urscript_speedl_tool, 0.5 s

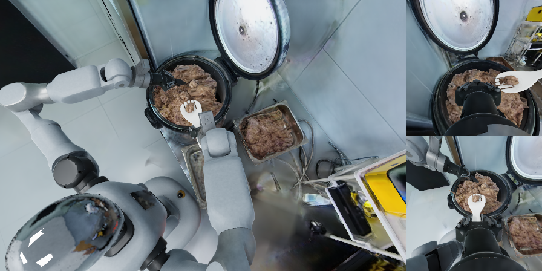R -22 857 279, -22 85 48, 95 8 30, 35. L -80 901 492, 78 59 20, 25 0 -97, 0. Camera 1219, 0 96 27, 100 0 0

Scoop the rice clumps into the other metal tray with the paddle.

speedl(in_tool([-0.014, 0.008, 0.030, 0.01, 0.04, 0.00]), a=5) # right
rq_move(255) # right
speedl(in_tool([-0.023, 0.003, 0.017, 0.00, 0.00, 0.00]), a=5) # left
rq_move(255) # left
